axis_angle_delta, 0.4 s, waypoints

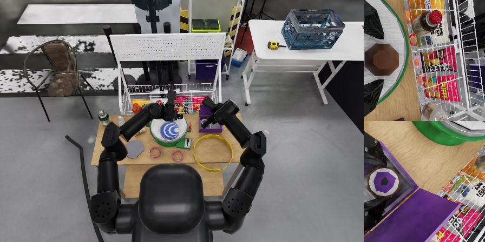R 634 -206 137, 27 32 -91, 76 -65 0, 52. L 641 2 204, 49 -7 -87, -15 -99 0, 69. Camera -147 -31 1361, 54 -1 -84, -2 -100 1

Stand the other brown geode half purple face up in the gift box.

right position: 0.1 0.0 0.1; gripper: 7.2
left position: 0.0 0.0 -0.1; rotation: 0.47 0.01 0.88 0.3; gripper: 4.4
